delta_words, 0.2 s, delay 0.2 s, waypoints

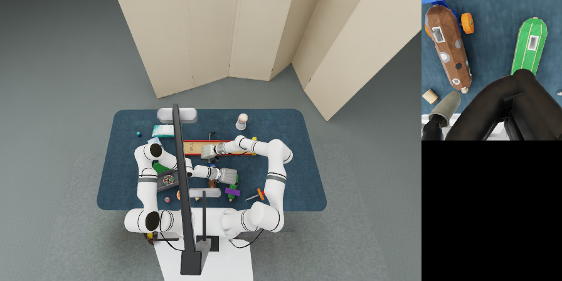R -15 1140 404, 19 92 -33, -97 23 10, 56, tips -20 88 128, -33 140 146, -32 80 87, -42 81 67, -56 83 55. L 67 1127 264, -11 99 -8, 99 10 -12, 82, tips -1 78 136, 10 153 145, 18 80 84, 35 78 77, 50 82 63. Camera 1260, -2 90 43, 100 2 0

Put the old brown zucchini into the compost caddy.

R left 6 down 14 near 1 ccw 2 tipright 1 close 1t500501499i500499500m500500500 L left 63 down 53 away 39 tipaway 3 ccw 10 tipleft 16 close 20t499506495i501491501
